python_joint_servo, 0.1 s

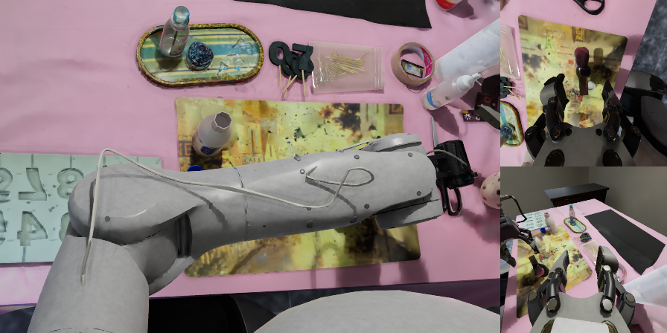R joints 9 -11 -45 -70 -51 -47 -63, 411 -388 220, 49 85 -17, 87 -50 0, 51. L joints 33 -100 -9 -81 44 4 -67, 268 -241 121, 8 -46 -88, -99 -17 0, 65. Camera 157 210 849, 21 -29 -93, -8 -96 28
right.servo_j([0.162, -0.198, -0.788, -1.222, -0.885, -0.812, -1.104])
right.gripper.move(0.051)
left.servo_j([0.570, -1.744, -0.152, -1.414, 0.776, 0.064, -1.171])
left.gripper.move(0.065)

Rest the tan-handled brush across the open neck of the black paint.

right.gripper.move(0.052)
left.servo_j([0.612, -1.565, -0.190, -1.663, 0.796, 0.090, -1.090])
left.gripper.move(0.075)
